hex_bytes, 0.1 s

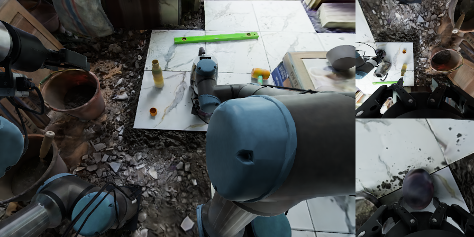R 97 740 413, 0 100 0, -48 0 -88, 88. L -299 313 309, 6 86 51, -100 3 6, 88. Camera 752, -2 90 43, 100 3 0

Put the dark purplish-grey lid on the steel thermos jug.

8067FB80C800800800000800800800800800800000
